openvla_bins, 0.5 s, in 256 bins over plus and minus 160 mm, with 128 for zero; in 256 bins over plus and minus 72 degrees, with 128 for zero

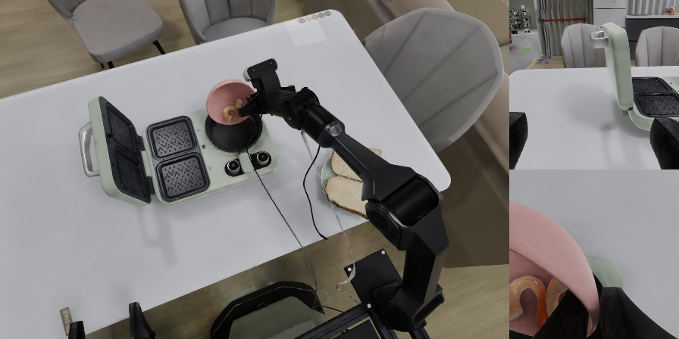R 0 -188 747, -41 -30 86, 86 -44 25, 6. L -270 273 518, -31 -86 40, 95 -26 18, 83. Camera 784, 2 -37 -93

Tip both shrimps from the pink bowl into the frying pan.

125 126 133 156 116 129 0 128 128 128 128 128 128 255
